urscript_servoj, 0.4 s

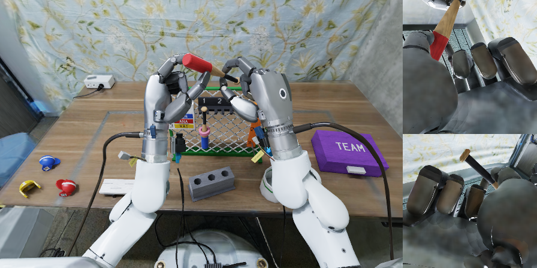R joints -82 -1 -5 -125 -72 30 -29, 430 -20 392, 74 67 -8, -43 38 -82, 6, tips -46 -152 231, -47 -167 231, -22 -139 139, -2 -145 134, 13 -153 126. L joints 73 20 24 -116 16 -37 33, 391 23 429, 25 -90 37, 86 38 35, 19, tips -50 156 216, -52 189 218, -21 151 135, -3 156 125, 14 163 110. Camera 24 20 630, 69 2 -73, 1 -100 -2
servoj([-1.4252, -0.0134, -0.0941, -2.1826, -1.2500, 0.5242, -0.5031]) # right
rq_move(238) # right
set_thumb([-0.046, -0.152, 0.231]) # right
set_index([-0.047, -0.167, 0.231]) # right
set_middle([-0.022, -0.139, 0.139]) # right
set_ring([-0.002, -0.145, 0.134]) # right
set_little([0.013, -0.153, 0.126]) # right
servoj([1.2766, 0.3459, 0.4109, -2.0219, 0.2816, -0.6539, 0.5749]) # left
rq_move(203) # left
set_thumb([-0.050, 0.156, 0.216]) # left
set_index([-0.052, 0.189, 0.218]) # left
set_middle([-0.021, 0.151, 0.135]) # left
set_ring([-0.003, 0.156, 0.125]) # left
set_little([0.014, 0.163, 0.110]) # left

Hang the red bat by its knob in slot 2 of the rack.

servoj([-1.4269, -0.0140, -0.0916, -2.1828, -1.2494, 0.5236, -0.5031]) # right
rq_move(255) # right
set_thumb([-0.047, -0.152, 0.231]) # right
servoj([1.2768, 0.3430, 0.4107, -2.0220, 0.2828, -0.6516, 0.5787]) # left
rq_move(139) # left
set_thumb([-0.055, 0.145, 0.219]) # left
set_index([-0.056, 0.198, 0.220]) # left
